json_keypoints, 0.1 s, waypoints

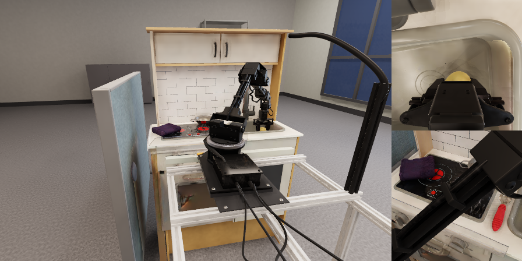R 350 -295 38, 0 -1 -100, -11 -99 1, 37. Camera -529 160 364, 94 -13 -33, -14 -99 -1
{"arm": {"points": [349.2, -293.7, 158.3, 352.8, -266.9, 38.0, 346.3, -323.2, 38.6]}}

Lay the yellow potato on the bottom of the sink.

{"arm": {"points": [348.8, -292.6, 142.9, 353.6, -269.4, 22.6, 347.7, -319.3, 23.3]}}
